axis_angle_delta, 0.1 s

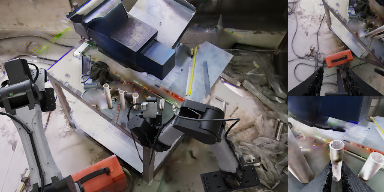R 347 -36 44, 95 -20 -25, -21 -98 2, 15. L 268 320 301, 45 0 -89, -2 -100 -1, 37. Camera -249 88 1106, 51 -9 -85, -17 -98 0

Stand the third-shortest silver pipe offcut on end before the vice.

right position: 0.0 0.0 0.3; rotation: 0.65 -0.64 -0.40 0.8; gripper: 0.0
left position: 0.0 0.0 0.0; rotation: -0.15 0.99 0.03 0.1; gripper: 3.8
